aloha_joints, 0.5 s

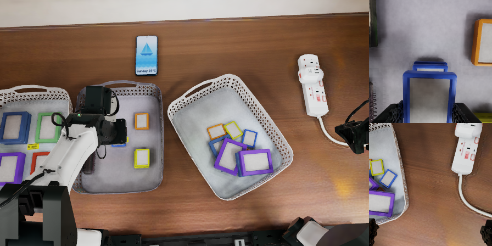R joints -48 77 80 -79 -33 -55, 241 -373 261, 53 23 -82, 24 -96 -11, 88. L joints -6 91 51 -35 -1 -5, 315 225 66, 28 -2 -96, 0 -100 2, 38. Camera 16 28 905, 36 -1 -93, -4 -100 -1
[-0.099, 1.581, 0.899, -0.613, -0.014, -0.089, 0.44, -0.836, 1.348, 1.396, -1.386, -0.577, -0.967, 1.00]

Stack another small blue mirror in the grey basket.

[-0.106, 1.723, 0.919, -0.581, -0.015, -0.105, 0.36, -0.836, 1.348, 1.396, -1.386, -0.577, -0.967, 1.00]
